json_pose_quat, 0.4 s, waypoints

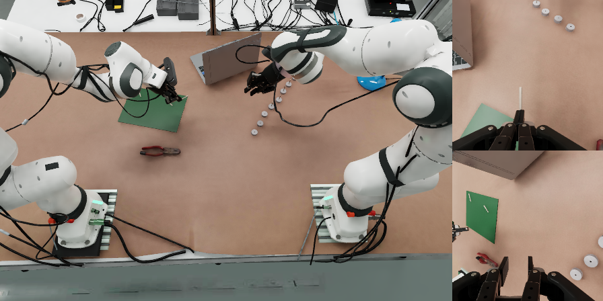R 435 -156 195, -1 61 -80, -1 -80 -61, 31. L 443 149 135, 6 -49 -87, -98 -19 5, 2. Camera -222 -25 1076, 40 -3 -91, -3 -100 2
{"right": {"position": [0.435, -0.156, 0.195], "rotation": [0.320, -0.947, 0.004, 0.007], "gripper": 0.031}, "left": {"position": [0.443, 0.149, 0.135], "rotation": [0.179, 0.751, -0.609, 0.182], "gripper": 0.002}}

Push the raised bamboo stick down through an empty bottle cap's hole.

{"right": {"position": [0.414, -0.067, 0.201], "rotation": [0.383, -0.924, 0.005, 0.001], "gripper": 0.032}, "left": {"position": [0.425, 0.033, 0.156], "rotation": [0.276, 0.647, -0.658, 0.269], "gripper": 0.000}}
